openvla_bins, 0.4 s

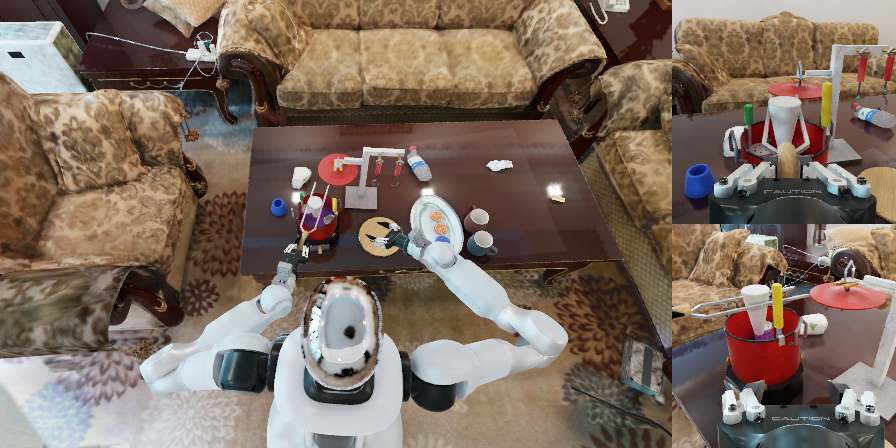R 140 19 1333, -65 -30 70, 68 -64 36, 70. L -117 48 1304, 23 -66 72, 97 22 -11, 20. Camera 1405, 1 -48 -87

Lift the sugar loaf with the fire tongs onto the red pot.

128 128 128 128 128 128 177 129 135 150 128 128 128 0
